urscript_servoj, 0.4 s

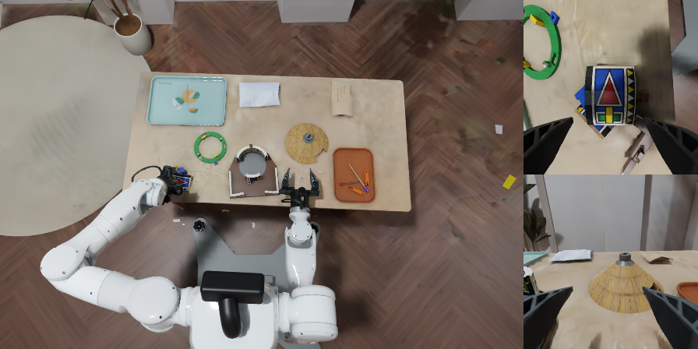R joints -109 -91 90 -102 1 1 0, 478 -188 79, 99 1 -14, 1 -100 -4, 79. L joints 21 -13 5 -107 5 23 -43, 419 322 64, 37 -4 -93, -92 15 -37, 79. Camera 112 -71 1398, 26 2 -97, 5 -100 -1
servoj([-1.8953, -1.5921, 1.5687, -1.7775, 0.0124, 0.0153, -0.0003]) # right
rq_move(0) # right
servoj([0.3650, -0.2332, 0.0949, -1.8744, 0.0825, 0.3959, -0.7508]) # left
rq_move(0) # left

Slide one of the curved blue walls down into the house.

servoj([0.3839, -0.2788, 0.1029, -1.8204, 0.0755, 0.3960, -0.7369]) # left
